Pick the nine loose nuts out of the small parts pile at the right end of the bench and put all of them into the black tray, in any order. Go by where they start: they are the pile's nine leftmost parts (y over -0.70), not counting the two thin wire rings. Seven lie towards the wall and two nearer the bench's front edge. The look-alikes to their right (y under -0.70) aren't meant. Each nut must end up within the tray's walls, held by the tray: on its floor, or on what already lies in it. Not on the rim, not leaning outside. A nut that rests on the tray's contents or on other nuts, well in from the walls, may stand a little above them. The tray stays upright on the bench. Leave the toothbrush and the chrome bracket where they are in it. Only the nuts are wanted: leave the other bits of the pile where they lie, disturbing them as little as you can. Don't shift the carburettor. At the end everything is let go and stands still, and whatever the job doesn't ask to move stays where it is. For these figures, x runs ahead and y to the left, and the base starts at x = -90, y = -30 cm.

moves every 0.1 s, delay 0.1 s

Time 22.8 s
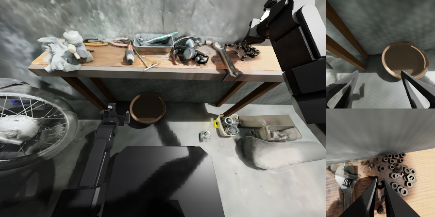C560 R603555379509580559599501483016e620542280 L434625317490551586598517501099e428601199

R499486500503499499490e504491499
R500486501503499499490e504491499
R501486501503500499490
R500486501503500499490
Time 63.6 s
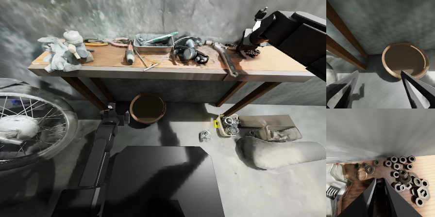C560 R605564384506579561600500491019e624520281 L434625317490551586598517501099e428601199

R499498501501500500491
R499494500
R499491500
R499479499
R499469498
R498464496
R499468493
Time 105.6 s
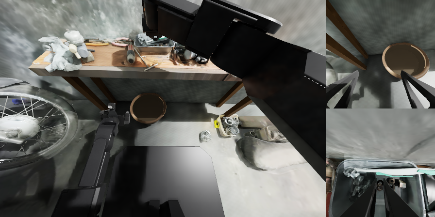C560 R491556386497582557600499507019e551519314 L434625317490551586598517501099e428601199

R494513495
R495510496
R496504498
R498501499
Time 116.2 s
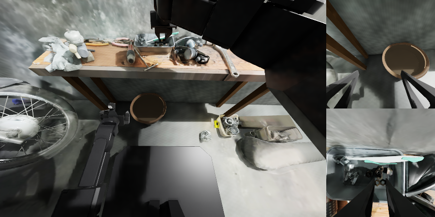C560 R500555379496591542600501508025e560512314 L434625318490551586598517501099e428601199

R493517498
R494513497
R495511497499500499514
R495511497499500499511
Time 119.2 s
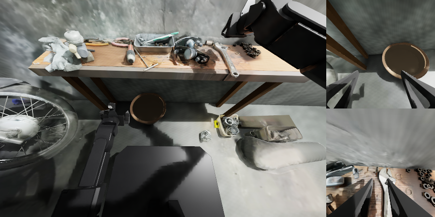C560 R577545380497557582600499504034e623523281 L434625317490551586598517501099e428601199

R567510511500506501500
R555514512500505501500e508509488
R536522515499504501500e500514498
R526525518499504501500
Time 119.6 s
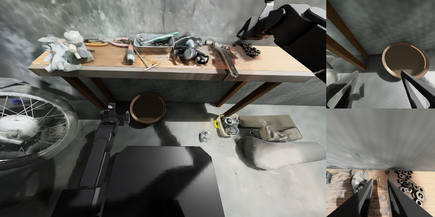C560 R596548384499557582600499501034e628524275 L434625317490551586598517501099e428601199

R511519515
R502511510
R501504504
R502501502
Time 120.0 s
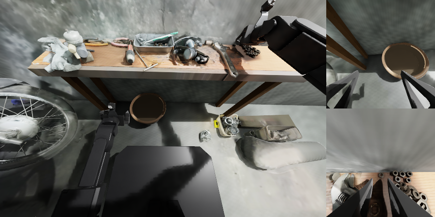C560 R603556389502558582600500498034e626527277 L434625317490551586598517501099e428601199

R502499501
hold
R500498500
R500498500
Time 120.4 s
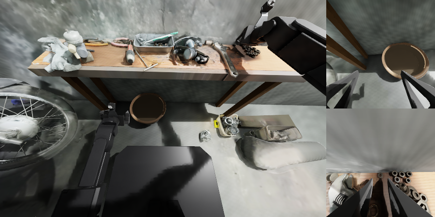C560 R603557389502558582600500497034e626527277 L434625317490551586598517501099e428601199

hold
R499504503
R499508506
R500516511
R501520513
R503519511
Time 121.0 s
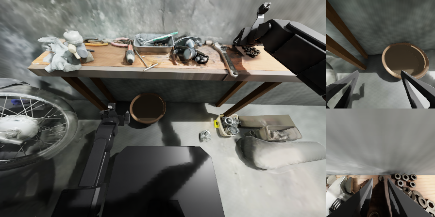C560 R602559393501556583600501498034e624529279 L434625317490551586598517501099e428601199

R504516507
R504508503
R504504501
R502502500
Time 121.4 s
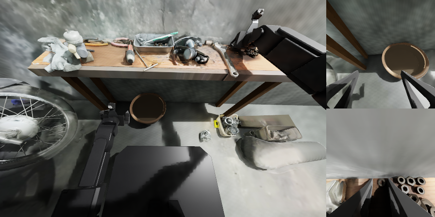C560 R603563395501557582600501498034e622530281 L434625317490551586598517501099e428601199

R502502500
R502502500
R502502500
R502502500
R502502500
R502501500
R501502500
R501501500500500500474
R501502500500500500474
R498501499500499500486
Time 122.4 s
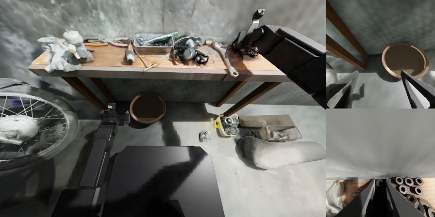C560 R604563395503556583600500497019e622530281 L434625318490551586598517501099e428601199

R496501498500499500494
R496501498500499500494
R497501499500499500494
R497497498
R498493498
R498482497
R500471497
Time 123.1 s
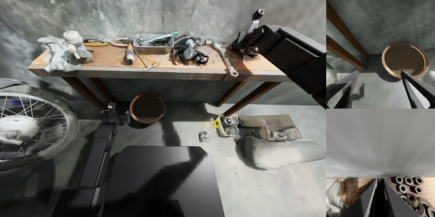C560 R603563395502558582600500498016e622530281 L434625317490551586598517501099e428601199

R502464496
R506457495504501500490
R508462496504502501490
R507469498505501501490
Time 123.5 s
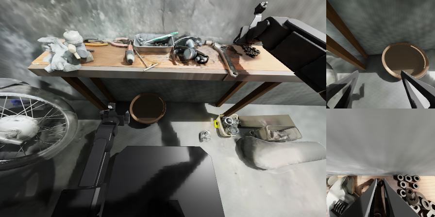C560 R601558392501560580600500499015e623527280 L434625317490551586598517501099e428601199

R505477500504501501490
R507479501504501501490
R507480501504501501490
R508480501504502501490
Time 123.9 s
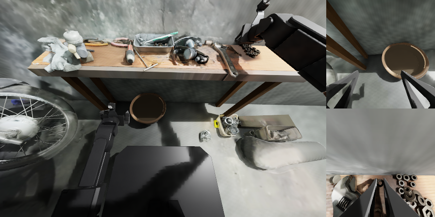C560 R600556392501560580600499500015e624527280 L434625317490551586598517501099e428601199

R508480502504502501490
R507480502504501501490
R506484501503501501490
R504492500
R500498500
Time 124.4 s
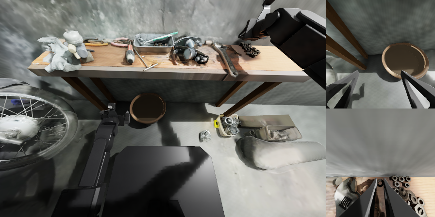C560 R602552392501558582600500499015e625525279 L434625317490551586598517501099e428601199

R499498501
hold
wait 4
R495499498
R489497496
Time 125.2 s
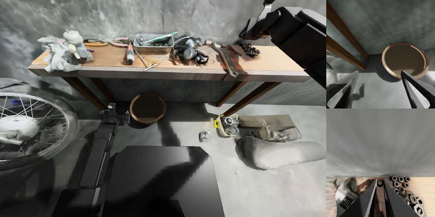C560 R602551392501557582600500499015e625525279 L434625317490551586598517501099e428601199

R474493491499498499490
R462490486498498499490
R446485482499496499490
R434484480499495499490
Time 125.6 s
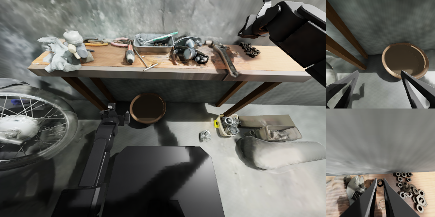C560 R596548388503559580600502495015e624524280 L434625317490551586598517501099e428601199

R422487482497493499490
R419489485497492499490
R422492490496494498490e466503533
R425497493495495498490e460503535
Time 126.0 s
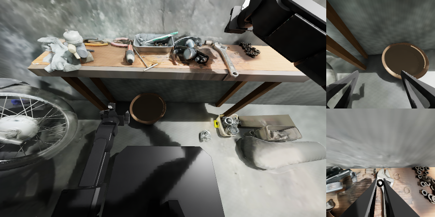C560 R572543381502564577600500498015e618523287 L434625317490551586598517501099e428601199

R422501497494494500490
R426499499494495499490
R431499501494497499490
R433502503493498498490
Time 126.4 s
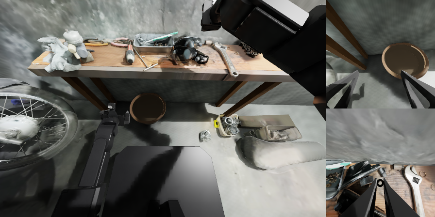C560 R543542380497571571600501503015e601521300 L434625317490551586598517501099e428601199

R434503503493498498490
R434501504494498498490
R435503503494499498490
R436504503493499498490
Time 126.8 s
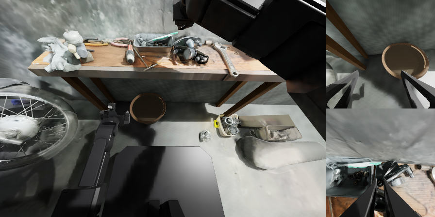C560 R517542380495577563600501507015e579516310 L434625317490551586598517501099e428601199

R440506502493499499490
R446507504494500499490
R464523507495501499490
R479536509497501498490e470511501
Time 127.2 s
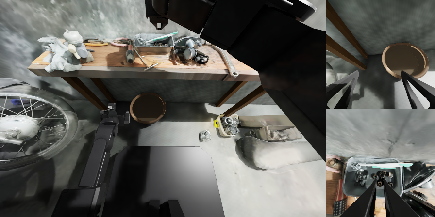C560 R493543381494582557600501509015e558514314 L434625317490551586598517501099e428601199

R492543507497501499490e485516500
R500546505497502498490
R498536501497501499490
R496527498
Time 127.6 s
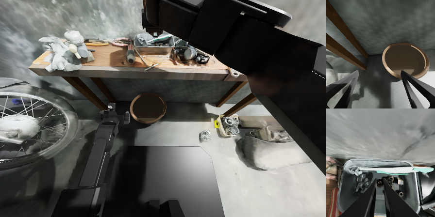C560 R491553385495582557600501507015e552517314 L434625318490551586598517501099e428601199

R496518497
R497514497
R497513497498500499514
R497512497498500499511
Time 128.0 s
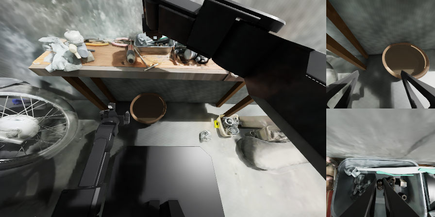C560 R491556385495582557600501507015e552519314 L434625317490551586598517501099e428601199

R496512497498499499509
R497511497
R498510497
R499506498
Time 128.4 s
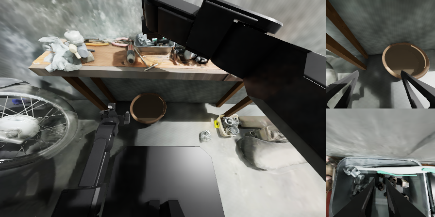C560 R490558385495583556600501508025e551519314 L434625317490551586598517501099e428601199

R499503499
hold
hold
hold
